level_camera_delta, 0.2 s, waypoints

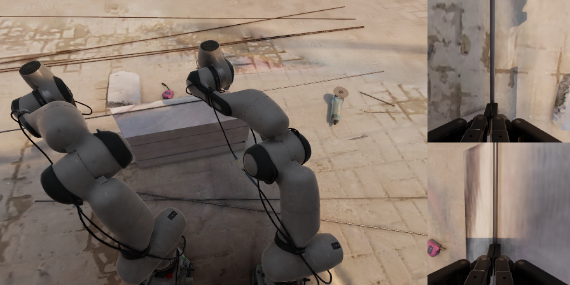R -21 890 875, -4 98 19, 23 20 -95, 5. L -605 889 734, -3 98 19, -23 -20 95, 5. Camera 1209, 2 82 57, 100 -2 0

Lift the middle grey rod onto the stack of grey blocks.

R502508496500501500495 L501506500500501501495
